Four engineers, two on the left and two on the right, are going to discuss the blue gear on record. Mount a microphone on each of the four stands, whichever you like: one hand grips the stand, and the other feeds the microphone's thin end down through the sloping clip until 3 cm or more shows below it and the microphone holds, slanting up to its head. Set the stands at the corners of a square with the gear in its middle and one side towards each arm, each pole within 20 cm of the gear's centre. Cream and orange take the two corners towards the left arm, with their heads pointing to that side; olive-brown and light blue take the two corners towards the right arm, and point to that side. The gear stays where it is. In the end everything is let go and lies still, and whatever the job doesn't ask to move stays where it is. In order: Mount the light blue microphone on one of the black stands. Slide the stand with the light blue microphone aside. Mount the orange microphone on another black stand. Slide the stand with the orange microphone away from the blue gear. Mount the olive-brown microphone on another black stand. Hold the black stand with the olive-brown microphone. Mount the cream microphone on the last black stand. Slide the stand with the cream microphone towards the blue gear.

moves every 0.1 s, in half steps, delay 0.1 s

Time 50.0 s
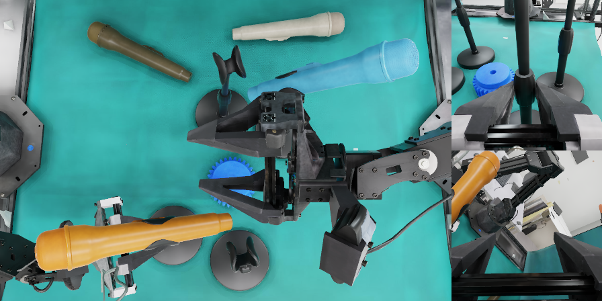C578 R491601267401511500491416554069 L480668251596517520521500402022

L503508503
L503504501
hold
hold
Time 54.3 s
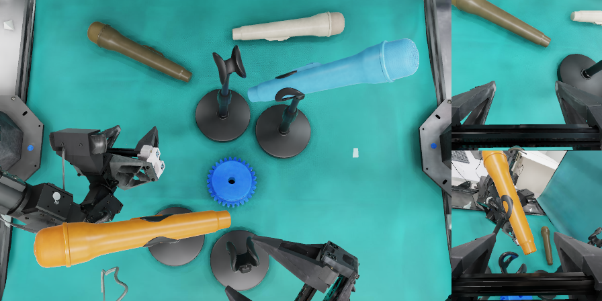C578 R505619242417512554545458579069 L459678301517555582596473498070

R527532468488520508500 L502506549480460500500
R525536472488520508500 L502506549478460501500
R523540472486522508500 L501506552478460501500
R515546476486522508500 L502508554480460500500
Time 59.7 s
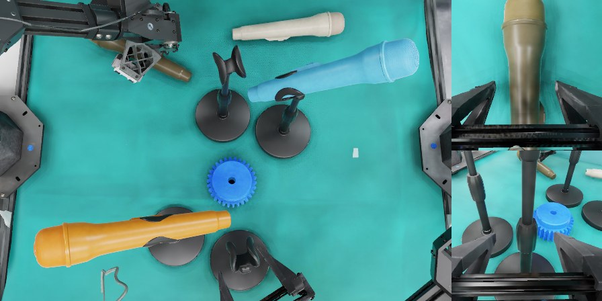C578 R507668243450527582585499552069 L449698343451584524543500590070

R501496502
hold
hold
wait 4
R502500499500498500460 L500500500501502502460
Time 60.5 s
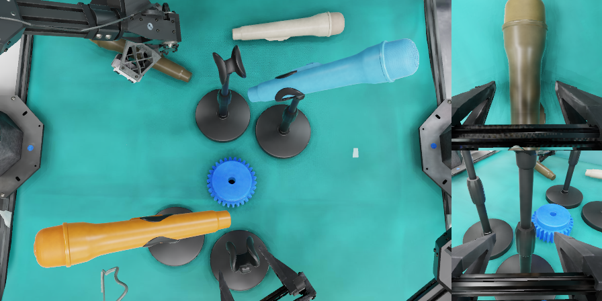C578 R507668243450527582586500552069 L449698343451584524543500590070

R500500500500498500460 L500500500501502502460
R501500497500500500460 L500500500500500500460
R499502498500500500463 L501500497500500500463
R499500498500500500475 L501500497500500500468
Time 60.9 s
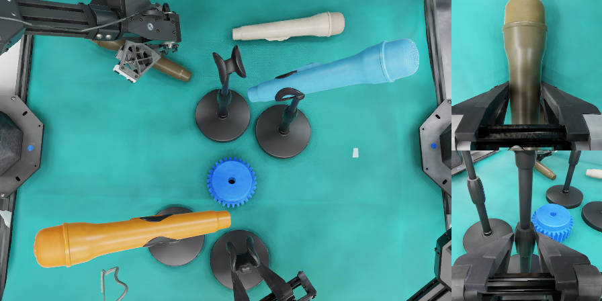C578 R507668243450528582585500552023 L448698343450583524543500590033

R500502500500500500478 L501500497500500500468
R500500500500500500478 L501500497500500500468
R500500500500500500478
R499488498 L502470499
R499476498 L502440499
R499474498 L504434500
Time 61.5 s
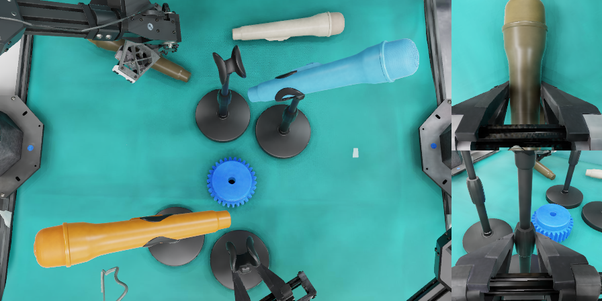C578 R507667243450528582585499552023 L447697343448582523542501591033

R498470496501496502490 L536432508501510487490
R499470494499490503490 L563436509499518478490
R499470492499488503490 L581436510499522474490
R499472492499486503490 L587434508499524474490
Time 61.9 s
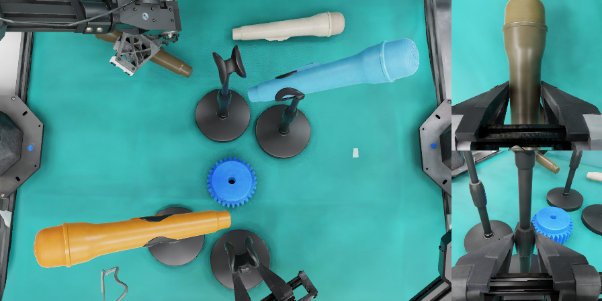C578 R507665243448528581584499555023 L453687343455586525549501587033

R500474491501484502490 L587432508499524472490
R501476488501484502490 L585434508499524472490
R502476486501484502490 L585430508499524472490
R503478488501484502490 L587428508500524471490
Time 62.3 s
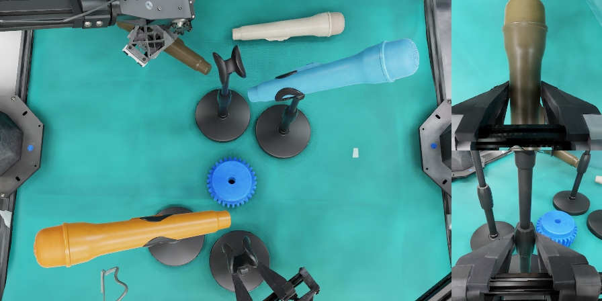C578 R506663243442528576580500561023 L465680344468591527560497580033

R503480488501484502490 L584428507500524471490
R502480490501484502490 L583426505500524471490
R502480490501484502490 L584422502500526470490
R503482492501484502490 L580422502502524471490
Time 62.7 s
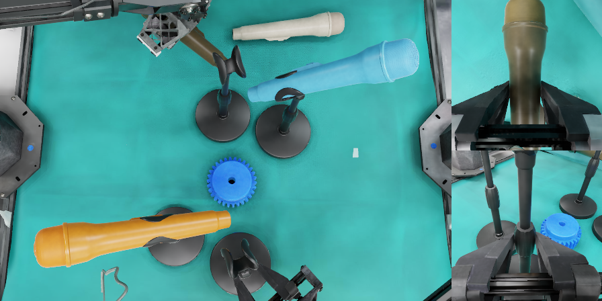C578 R506661242436528572575499567023 L477673345483594528570491571033

R503482492502484504490 L581418501501524469490
R503484492501484502490 L582414498501526469490
R505486491501484502490 L578416498502526471490
R506488493501484502490 L575416497502526471490
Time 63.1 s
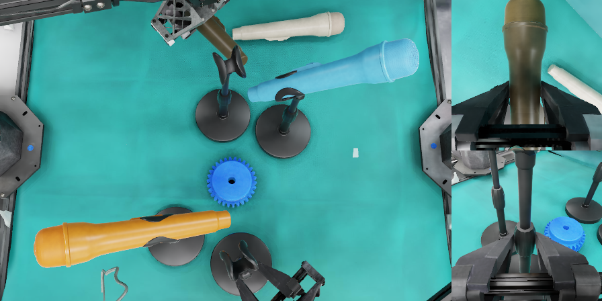C578 R506660242431528566569499572023 L489664345499596528577483561033

R507488495502484504490 L578414494502528471490
R504488494502486504490 L570420495502524471490
R505490496501484502490 L570420491502526471490
R507490495499482503490 L573418487504528470490
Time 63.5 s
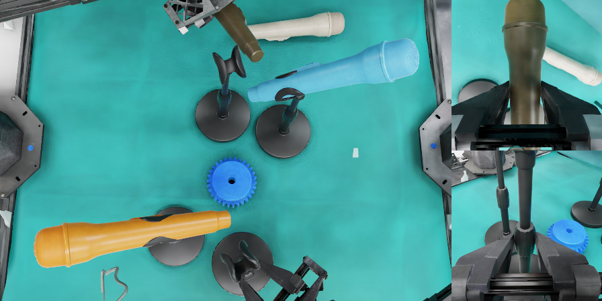C578 R506659242426528561563499578023 L499655344515595526582473550033

R507490495499486503490 L562428488504526474490
R507492495501484502490 L563428483506528473490
R507496497501484502490 L567424479506530473490
R507494497501486502490 L555434482505524476490
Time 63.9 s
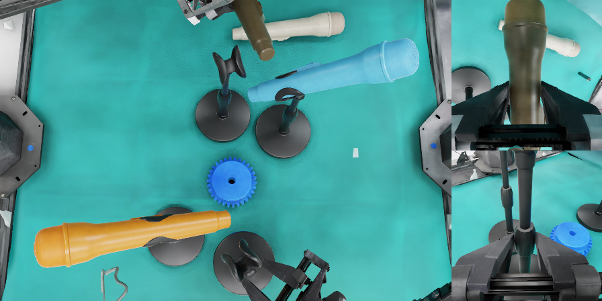C578 R507659242422528555557500582023 L508647341529593524585464538033

R507494497501484502490 L553432476507528475490
R508496499501482502490 L557428470508532473490
R508496499501486502490 L547436477507526477490
R508496499501486502490 L545430469507528475490
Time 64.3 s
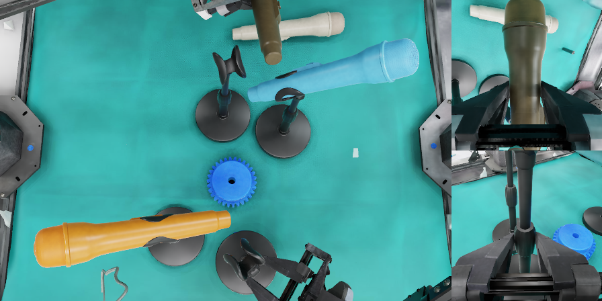C578 R507659242417528548550500587023 L516639337543589519586454523033

R509498500503484501490 L547422462509532472490
R507500501503488501490 L537432470507524477490
R508500503500486500490 L534426463508526474490
R511500504500484500490 L534414454511532471490
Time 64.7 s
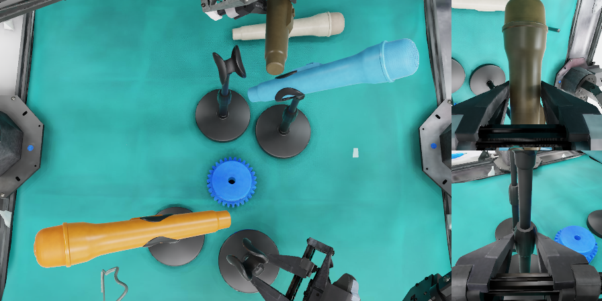C578 R508659242413528541543500590023 L522634331552585513584447509033

R511500506501480502490 L537402444515538465490
R510502509503480501490 L535390436516538462490
R511506510502480499490 L530384434516538462490
R512506512502482499490 L525390434516538462490
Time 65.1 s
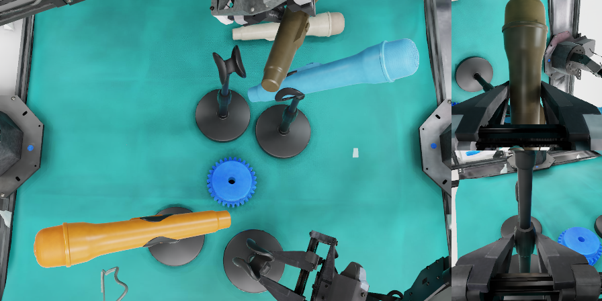C578 R510659242409528531533501595023 L528628323563578506578438489033

R513506514503482501490 L524388435518538461490
R513508514503482501490 L520388436518536461490
R513510514502482499490 L519390435519536463490
R515510513502482499490 L518392433519534463490
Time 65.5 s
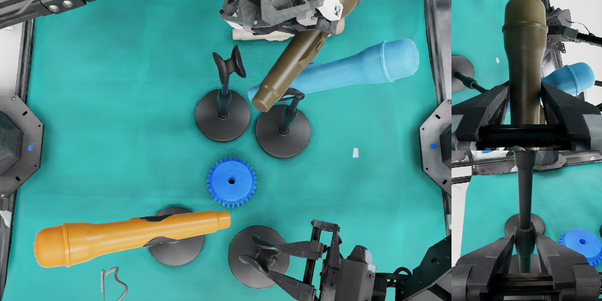C578 R512659244406527521522501598023 L532619313573568497563430468033

R517512514504482498490 L519392430520534461490
R515512515504482500490 L520392428521534458490
R516514512502482499490 L520400428519534459490
R517516514502482499490 L522404427519534459490
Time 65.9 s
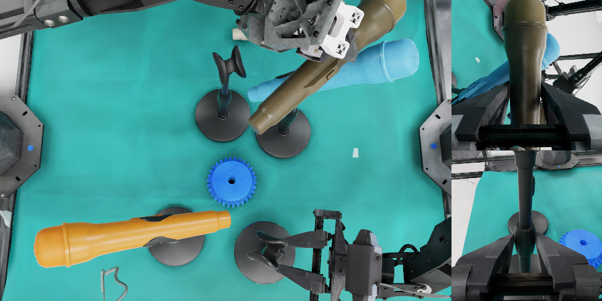C578 R515660245404527508509501600023 L538611300581556485541427446033

R521516513504480498490 L525414423519534459490
R522516514504480498490 L532430418520534461490
R523518516504482498490 L536448418519532463490
R522516514504484498490 L539462419520530465490
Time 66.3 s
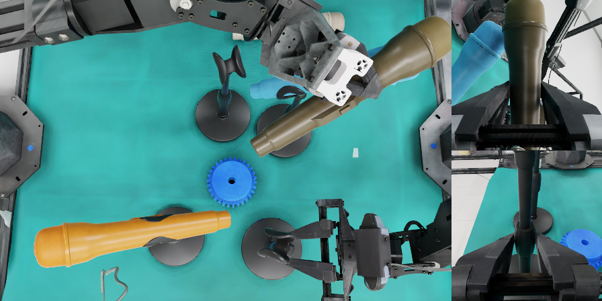C578 R518661247404527496497501600023 L543604287586544473515429431033

R515516513504490498490 L528464444512518473490
R516516512504490498490 L526464445512516473490
R519518513504488498490 L529466437515520469490
R515516513504490498490 L526468449512516473490
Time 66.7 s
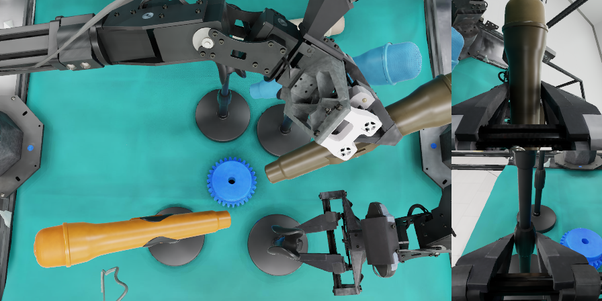C578 R520662247404527490490501599023 L548605277586538466500434425033

R516518512503490497490 L523470439512518473490
R520520515503488497490 L525468432515520469490
R518518512503490497490 L521466443512516473490
R509522511 L520470436512516473490
